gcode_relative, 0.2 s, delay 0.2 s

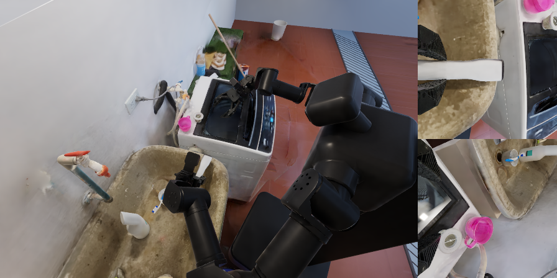R 550 -169 217, 43 67 -61, 89 -44 15, 78. L 423 189 165, 13 -60 -79, -98 -19 -1, 31. Camera 145 520 1018, 33 -51 -79, -83 -55 0

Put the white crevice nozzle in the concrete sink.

T1 G91 G1 X27.2 Y-2.0 Z-15.6 A6.6 B-2.2 C-7.1 S82.8
T2 G91 G1 X-4.9 Y47.7 Z-24.3 A0.1 B-0.3 C1.5 S0.0
